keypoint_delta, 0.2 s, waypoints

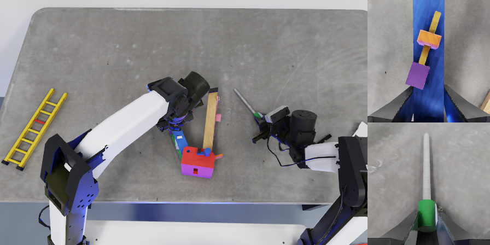R 246 828 392, -43 57 70, 86 1 51, 15. L -34 729 341, -9 96 28, 93 -2 36, 26. Camera 839, 0 91 41, 100 0 0

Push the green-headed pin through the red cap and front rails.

R502500500519503511493502494 L499501501473499490521498509
